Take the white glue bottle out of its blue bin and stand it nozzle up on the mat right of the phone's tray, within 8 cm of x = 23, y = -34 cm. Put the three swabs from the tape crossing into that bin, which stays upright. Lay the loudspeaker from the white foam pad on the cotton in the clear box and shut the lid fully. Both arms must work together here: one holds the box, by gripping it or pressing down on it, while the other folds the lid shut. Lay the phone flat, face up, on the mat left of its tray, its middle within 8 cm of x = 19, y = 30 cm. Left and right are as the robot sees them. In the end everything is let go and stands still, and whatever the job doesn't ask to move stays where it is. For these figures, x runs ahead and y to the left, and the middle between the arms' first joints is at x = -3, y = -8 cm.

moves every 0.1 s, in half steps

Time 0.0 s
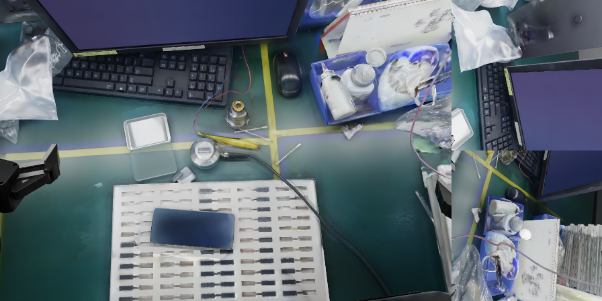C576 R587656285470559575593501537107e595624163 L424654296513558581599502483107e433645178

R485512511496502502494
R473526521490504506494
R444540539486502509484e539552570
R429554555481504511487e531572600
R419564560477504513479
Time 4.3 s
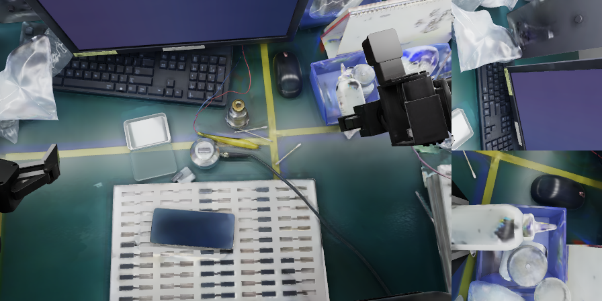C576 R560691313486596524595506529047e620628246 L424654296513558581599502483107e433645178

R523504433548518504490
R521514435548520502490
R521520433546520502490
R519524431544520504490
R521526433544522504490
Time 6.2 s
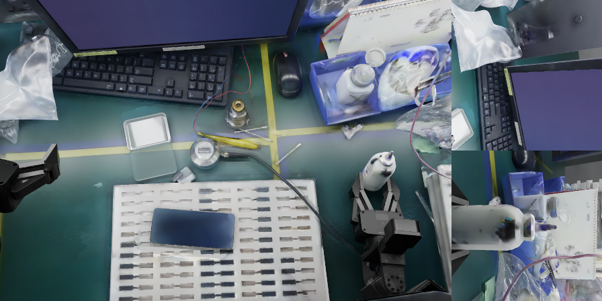C576 R572707289507529595600500492047e606638187 L424654296513558581599502483107e433645178

R500506502
R500508500
R498510498
R498510500
R498510500
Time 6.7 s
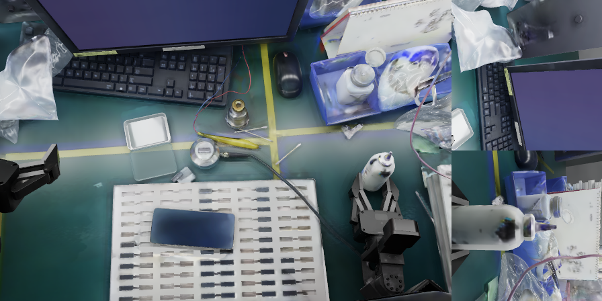C576 R572709289507529595600499492047e605639188 L424654296513558581599502483107e433645178

R498508500
R498510498
R500500500
R500500500500500500490
hold
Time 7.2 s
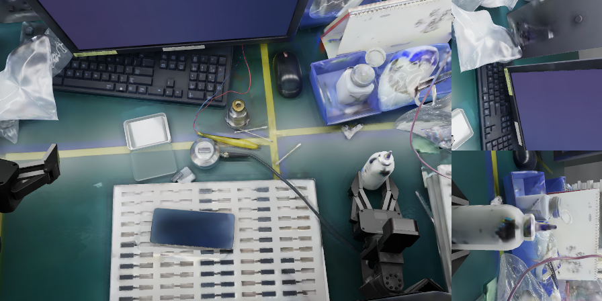C576 R572709290507528596600500492047e605639188 L424654296513558581599502483107e433645178

hold
R500502500500500500514
R500502500
R500500500
R500500500500500500492
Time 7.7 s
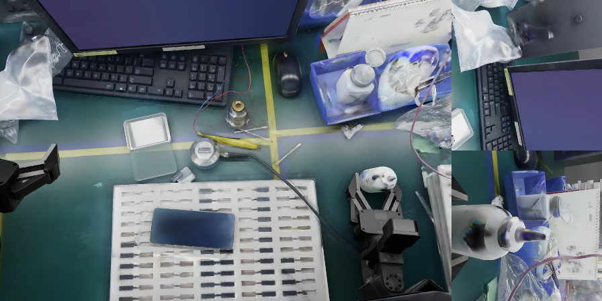C576 R572709290507528596600500493058e605639188 L424654296513558581599502483107e433645178

R500500500500500500489
R500500500500500500492
hold
hold
hold
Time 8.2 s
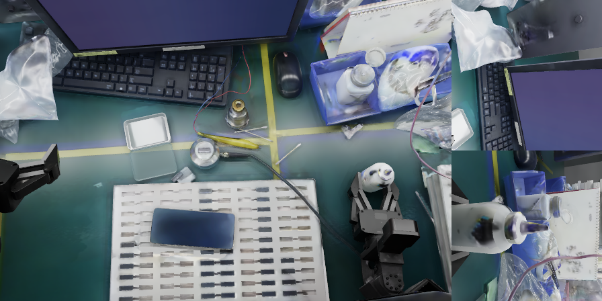C576 R572709290507528596600500493049e605639188 L424654296513558581599502483107e433645178

hold
R500500500500500500523
R500498500500500500523
R500498500500500500516
hold
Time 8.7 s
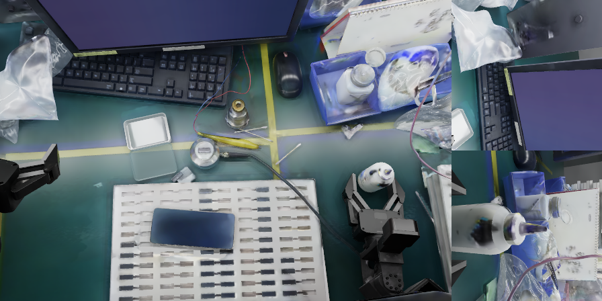C576 R572709290507528596600500493071e605639188 L424654296513558581599502483107e433645178

hold
hold
R499490480
R498478462
R489464435496494496500
R480450421494488492500
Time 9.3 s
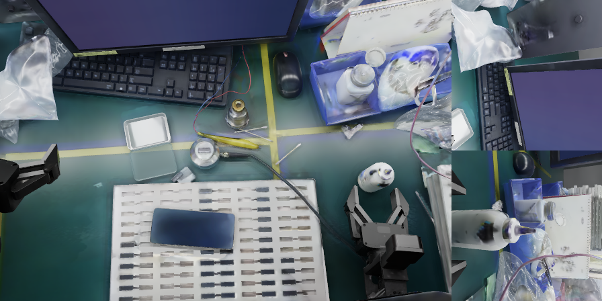C576 R570703281506529596600497495071e610634184 L424654296513558581599502483107e433645178

R456458448487468479485
R437470483480450467485e573442514
R434466507480444463477e572450536
R435464511482444463485
R439468517482444461481
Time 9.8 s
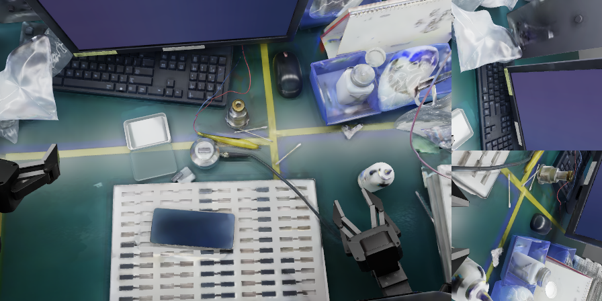C576 R556697277477549584586470541044e626622190 L424654296513558581599502483107e433645178

R441472523482444461488
R442476531482444463487
R448480538484444465493
R456484546486444463493
R460490550484444461500
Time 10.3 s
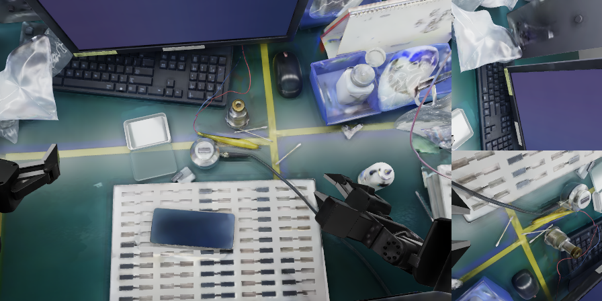C576 R544696283463575555540460582029e631623215 L424654296513558581599502483107e433645178

R459490554484446463500
R459490558486444463500
R461496558484444463500
R465498558484444461500
R465500558486444459495
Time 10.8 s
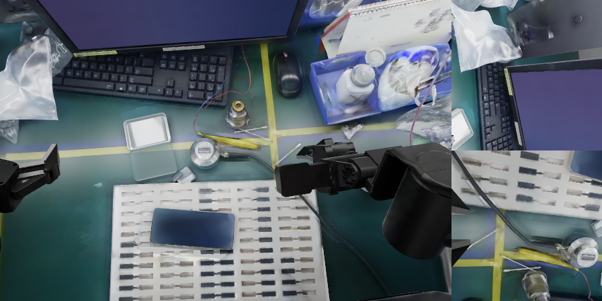C576 R536696292471593524487472595027e623624248 L424654296513558581599502483107e433645178

R467502558486442459495
R476524549486446461500
R486544543486450463500e422482578
R497554522487462471500
R501552512493476480500
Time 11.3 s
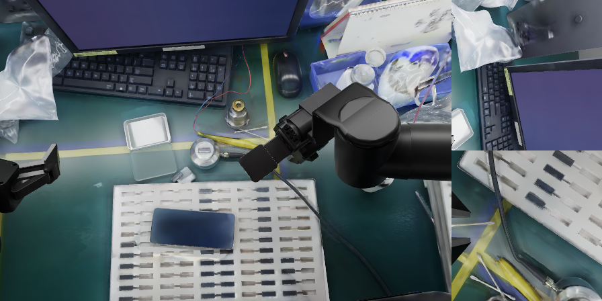C576 R530705301497600501439498579023e605618272 L424654296513558581599502483107e433645178

R504532502496490490500
R502512502
hold
hold
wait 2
R502504500500498500493
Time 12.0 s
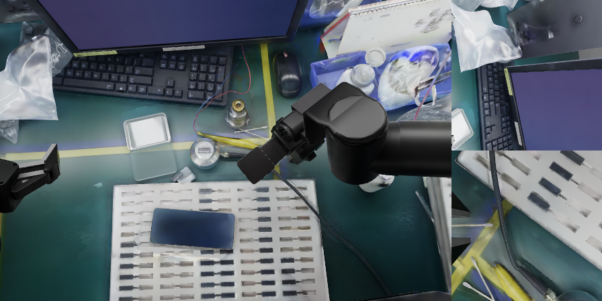C576 R531708302500600500437500578022e602619273 L424654296513558581599502483107e433645178

R502508498500498500493
R502510498500500500495
R502508498
R502510496498500498494
R502512496500500498494
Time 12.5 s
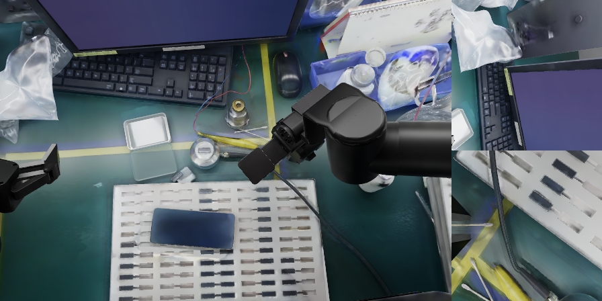C576 R531709302500600500437500577014e602619273 L424654296513558581599502483107e433645178

R500512494
R500510494
R500510496
R500510498
R500510498
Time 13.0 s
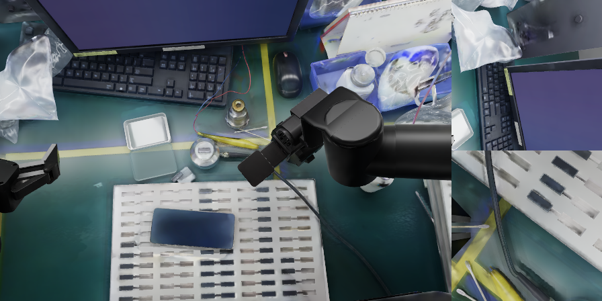C576 R531711302500600501437500577012e601620273 L424654296513558581599502483107e433645178

R500510498
R500510496
R500500500
R500500500
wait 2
R500500500500500500489
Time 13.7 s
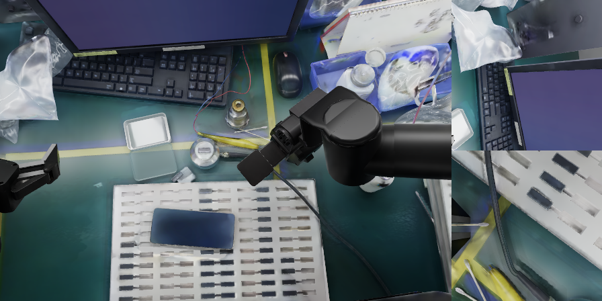C576 R531712302500600501437500577008e601620273 L424654296513558581599502483107e433645178

R500500500500500500489
R500500498500500500495
hold
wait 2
R500482498
R502466496
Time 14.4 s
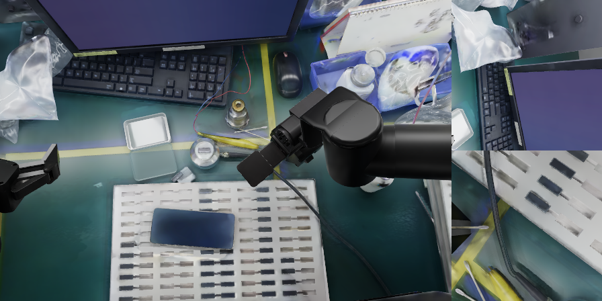C576 R531710301501600500437500577003e602620273 L424654296513558581599502483107e433645178

R517444511506506502498
R531430524508512504498
R535442530508514506498
R529460527508512506498
R517480515506508502498
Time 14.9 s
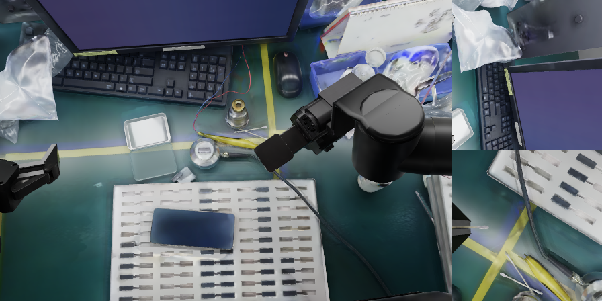C576 R538698305498600505444494583003e610614271 L424654296513558581599502483107e433645178

R504492506
R498496502
hold
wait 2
R516496511504506502498
R531494520506512504498
